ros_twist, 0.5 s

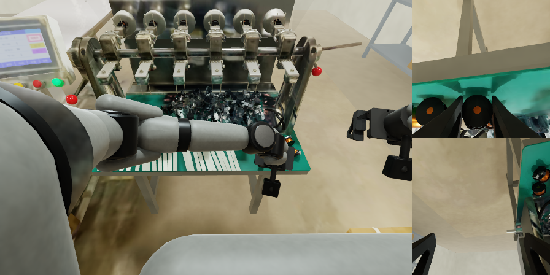R 411 -339 174, 50 -12 -86, 23 97 0, 89. L 461 -132 19, 49 -10 -87, 23 97 2, 29. Base. Camera 62 61 534, 70 1 -71, 0 -100 -1

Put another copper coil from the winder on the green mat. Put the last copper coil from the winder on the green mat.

right_twist: {linear: {x: 0.000, y: -0.001, z: 0.001}, angular: {x: 0.00, y: 0.00, z: 0.00}}
right_gripper: {position: 0.090}
left_twist: {linear: {x: -0.002, y: -0.004, z: 0.000}, angular: {x: -0.02, y: 0.00, z: -0.01}}
left_gripper: {position: 0.044}
cmd_vel: {linear: {x: 0.000, y: 0.000}, angular: {z: 0.000}}
